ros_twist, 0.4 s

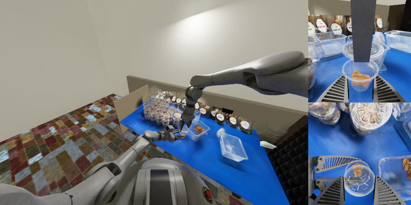R 530 -228 124, 3 -4 -100, 35 -94 5, 65. L 529 -220 45, 34 -88 -34, -93 -36 0, 53. Base. Camera 34 26 693, 84 0 -54, 0 -100 0

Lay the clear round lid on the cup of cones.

right_twist: {linear: {x: 0.001, y: 0.004, z: -0.034}, angular: {x: -0.01, y: 0.02, z: 0.01}}
right_gripper: {position: 0.060}
left_twist: {linear: {x: 0.000, y: 0.000, z: 0.000}, angular: {x: 0.00, y: 0.00, z: 0.00}}
left_gripper: {position: 0.052}
cmd_vel: {linear: {x: 0.000, y: 0.000}, angular: {z: 0.000}}
